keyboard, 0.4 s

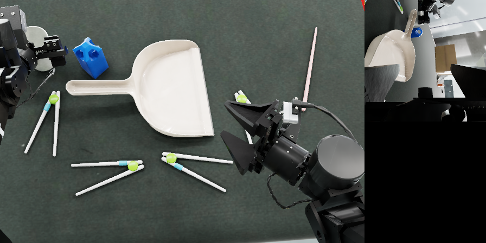R 75 538 190, -75 19 63, -2 -96 27, 85. L -321 641 396, -12 67 73, -99 0 -16, 73. Camera 707, 0 94 33, 100 0 0

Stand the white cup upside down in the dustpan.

L> r19 s3 x21
